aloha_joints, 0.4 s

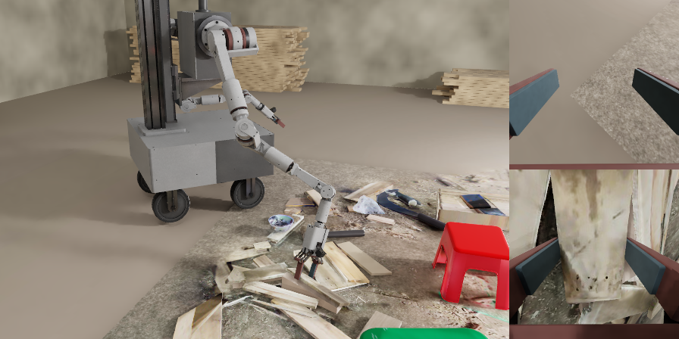R joints 93 -50 -69 -37 14 72 33, 122 -860 36, -39 -20 -90, -86 -27 43, 69. L joints -80 -89 102 -103 14 46 -17, 646 395 238, 75 1 -66, 0 -100 -2, 78. Torso joints 86. Base. Camera -605 -2114 972, 37 86 -34, 92 -39 0
[-1.401, -1.546, 1.783, -1.794, 0.247, 0.804, -0.293, 1.00, 1.623, -0.868, -1.208, -0.648, 0.249, 1.261, 0.570, 0.88, 0.086, 0.000, 0.000, 0.000]

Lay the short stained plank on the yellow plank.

[-1.401, -1.546, 1.783, -1.794, 0.247, 0.804, -0.293, 1.00, 1.589, -0.865, -1.199, -0.719, 0.266, 1.312, 0.577, 0.66, 0.086, 0.000, 0.000, 0.000]
